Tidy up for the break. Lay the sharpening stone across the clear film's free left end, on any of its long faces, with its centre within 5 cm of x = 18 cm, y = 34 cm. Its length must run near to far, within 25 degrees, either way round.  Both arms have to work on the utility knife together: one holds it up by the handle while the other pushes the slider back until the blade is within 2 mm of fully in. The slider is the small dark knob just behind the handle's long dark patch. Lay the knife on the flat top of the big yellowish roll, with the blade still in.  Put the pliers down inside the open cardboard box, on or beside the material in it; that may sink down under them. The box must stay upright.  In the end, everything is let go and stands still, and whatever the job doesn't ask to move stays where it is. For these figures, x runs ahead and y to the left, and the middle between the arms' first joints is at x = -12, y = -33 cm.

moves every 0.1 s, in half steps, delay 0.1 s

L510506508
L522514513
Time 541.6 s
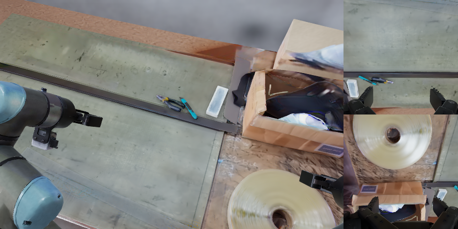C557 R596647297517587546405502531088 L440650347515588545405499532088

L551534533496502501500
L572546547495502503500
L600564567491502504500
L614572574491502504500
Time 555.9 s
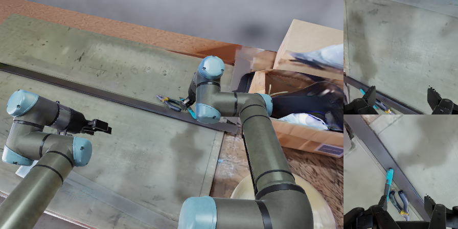C557 R521710401486596523422504437064 L441697360548586519412545515081

R414574616493468497500 L635454508497490480500
R414576616491468498500 L619460507498492482500
R420580607493470497500 L579474504497494488500
R426586597494474499500 L556482503498496492500
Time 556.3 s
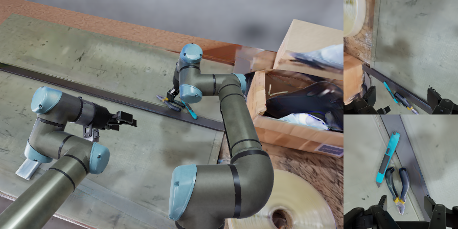C557 R505724423484597516436502423064 L465689362557580521418556509081

R447594562496484499500 L523492503
R463598537498492500500 L511496504
R482578510
R490554509
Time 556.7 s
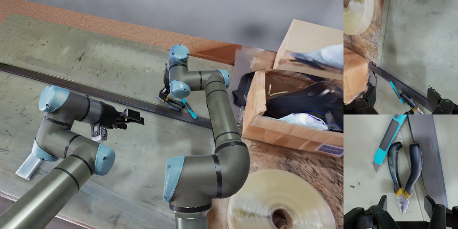C557 R496740434483598512444500417064 L470688362558579521419558508081

R495524503
R496514501
R498504500
hold
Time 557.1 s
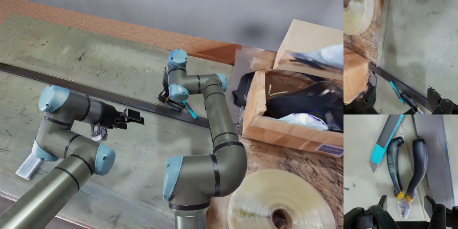C557 R495745434483598512444500417064 L470688362558579521419558508081

hold
R500512502498504500493
R501522504498506500493
R499532506500506500493
R497534505
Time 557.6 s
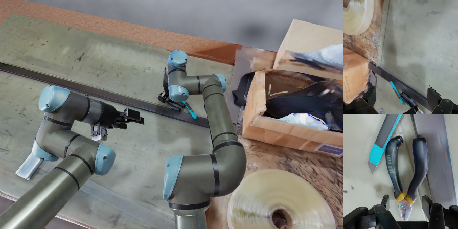C557 R495747435483598512442499418057 L470688362558579521419558508081

R497532503
R497528503
R499516502
R499508502
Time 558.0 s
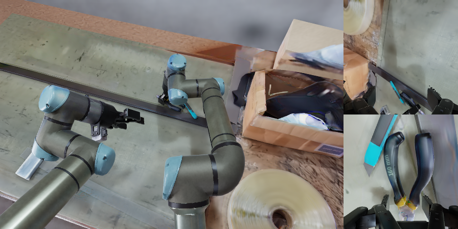C557 R495752435483598512442500419057 L470688362558579521419558508081

hold
hold
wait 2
R500500500500500500460
R500500500500500500460
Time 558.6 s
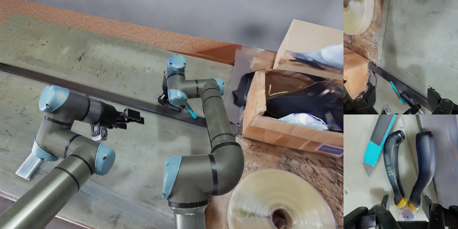C557 R495753436483598512442500419057 L470688362558579521419558508081

R500500500500500500460
R500500500500500500460
R500500500500500500460
R500500500500500500460
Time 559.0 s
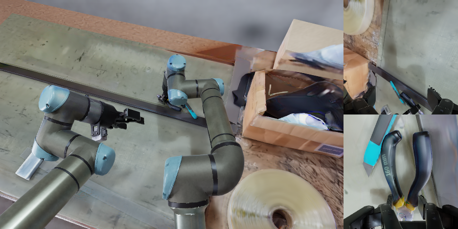C557 R495753436483598512442500419043 L470688362558579521419558508081

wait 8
R500484498
R500470498
R504430493
R508396492
R542372476500498500490
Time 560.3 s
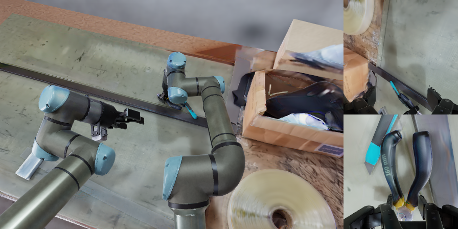C557 R495747435483598512442500419043 L470688362558579521419558508081

R575372462500496500490
R603372449500492502490
R609378448502492501490
R611380448502492501490
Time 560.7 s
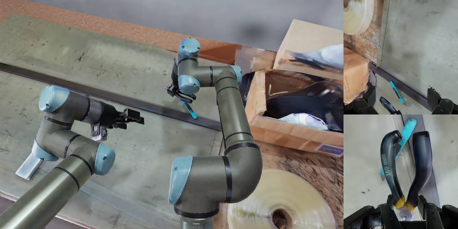C557 R508725428482598511444499417043 L470688362558579521419558508081

R613380445502494501490
R611382446500492502490
R613384445500492502490
R619392448502492501490
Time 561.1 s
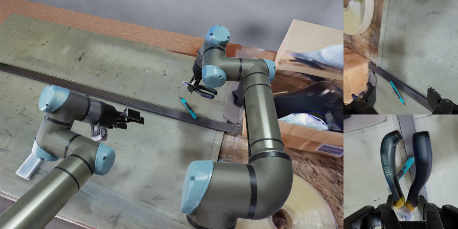C557 R528704418481598511448499414043 L470688362558579521419558508081

R628400448502492501490
R641424455502492501490
R651440459500492502490
R661464467502494501490
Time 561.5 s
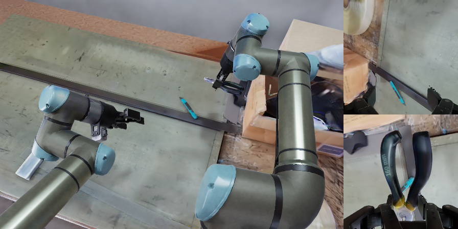C557 R552688409479597510453499412043 L470688362558579521419558508081

R662478471500494500490
R664492474502494500490
R665496476500492502490
R667502476500494502490
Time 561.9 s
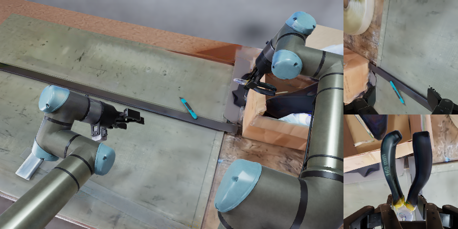C557 R581685404479597510456500410043 L470688362558579521419558508081

R665500478500494502490
R667502476502494500490
R667502476502492501490
R655528476500494502490
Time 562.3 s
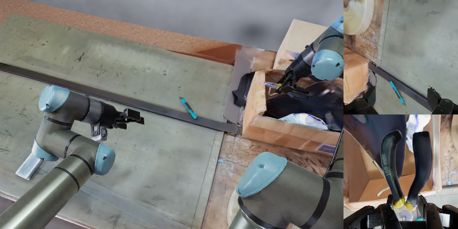C557 R611685400477597509460500408043 L470688362558579521419558508081

R643554479500494502490
R588604488
R546630494
R506628499
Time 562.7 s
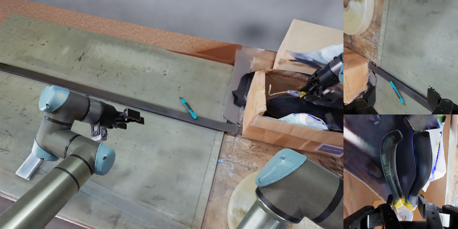C557 R633698397476597509463500407043 L470688362558579521419558508081

R504596499
R502560500
R501546498
R501520498
